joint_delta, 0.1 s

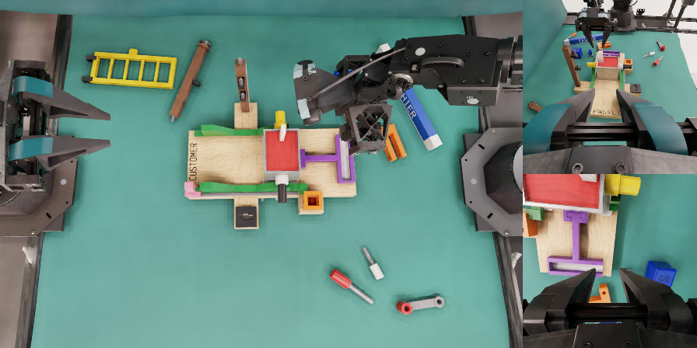R joints -18 0 31 3 50 -25, 93 -130 85, 2 15 -99, 99 10 3, 29. L joints 6 -64 65 -6 21 6, 22 216 249, 7 -93 -35, -100 -8 1, 28. Camera -130 10 673, 22 0 -98, 0 -100 0

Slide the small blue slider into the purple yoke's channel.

R421520474476590401501 L500500500500500500501
